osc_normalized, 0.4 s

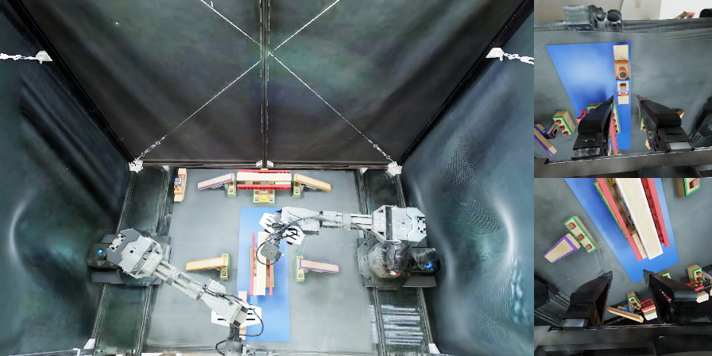R 60 -61 172, 1 5 -100, 47 88 5, 50. L -195 74 121, 1 1 -100, -1 100 1, 36. Camera -248 -11 1233, 45 0 -89, 1 -100 1

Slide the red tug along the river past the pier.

[0.003, 0.000, 0.002, 0.000, 0.000, 0.000, -0.47, -0.004, -0.007, -0.126, -0.016, 0.011, -0.001, -0.08]
